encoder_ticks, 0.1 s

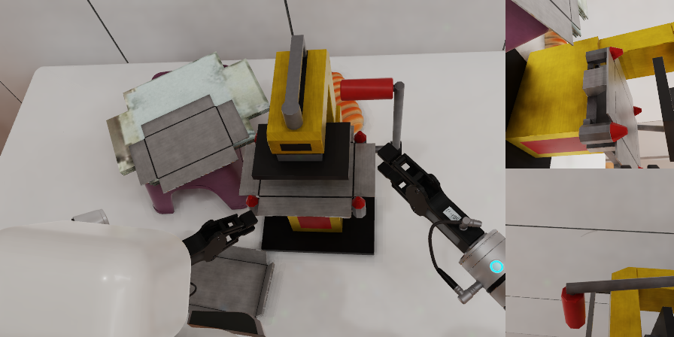R joints -3 76 -144 -72 27 -68 102, 332 -203 263, 72 69 10, 12 1 -99, 43. L joints 13 -97 -36 -118 -11 9 98, 273 -10 199, 62 -72 -32, 7 -35 93, 17. Camera -1 -197 859, 46 24 -85, 12 -97 -21
2016,2914,406,1231,2356,1273,3214,43,2191,943,1641,708,1923,2146,3163,17

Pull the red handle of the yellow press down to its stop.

1959,2866,462,1052,2401,1365,3139,44,1967,1033,1546,539,1808,2508,3102,17
